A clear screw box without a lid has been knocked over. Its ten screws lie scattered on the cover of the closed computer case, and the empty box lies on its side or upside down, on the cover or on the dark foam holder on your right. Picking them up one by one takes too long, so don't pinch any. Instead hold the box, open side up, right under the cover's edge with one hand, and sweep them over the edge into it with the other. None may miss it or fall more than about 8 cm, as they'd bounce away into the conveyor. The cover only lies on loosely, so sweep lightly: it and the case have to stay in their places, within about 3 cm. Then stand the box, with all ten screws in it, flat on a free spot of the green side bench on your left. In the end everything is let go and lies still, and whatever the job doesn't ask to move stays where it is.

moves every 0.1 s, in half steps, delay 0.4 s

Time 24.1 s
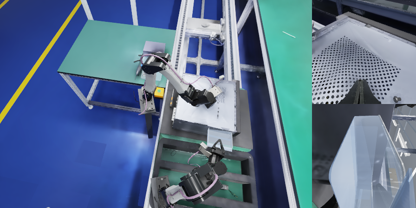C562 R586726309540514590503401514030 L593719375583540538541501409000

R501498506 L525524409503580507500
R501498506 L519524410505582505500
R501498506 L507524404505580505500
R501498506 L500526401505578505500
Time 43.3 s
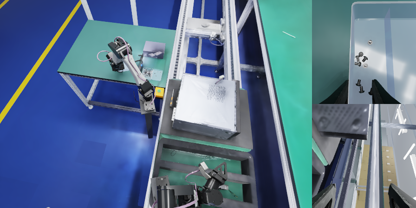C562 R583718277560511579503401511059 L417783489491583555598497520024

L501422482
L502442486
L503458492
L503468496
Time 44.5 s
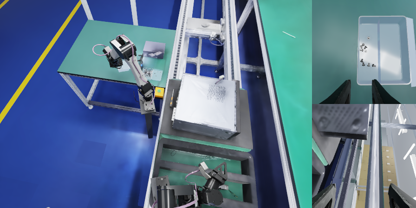C562 R583718277560511579503401511059 L417764483489583554598499521024

hold
hold
hold
hold
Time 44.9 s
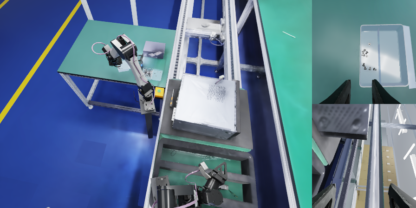C562 R583718277560511579503401511059 L416761484489582556598500520024

hold
hold
hold
hold
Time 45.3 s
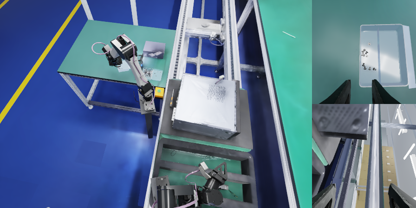C562 R583718277560511579503401511059 L416761484489582556598500520024

hold
hold
hold
hold
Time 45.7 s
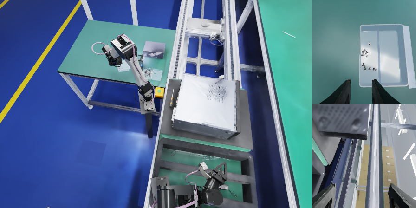C562 R583718277560511579503401511059 L416761484489582556598500520024

done
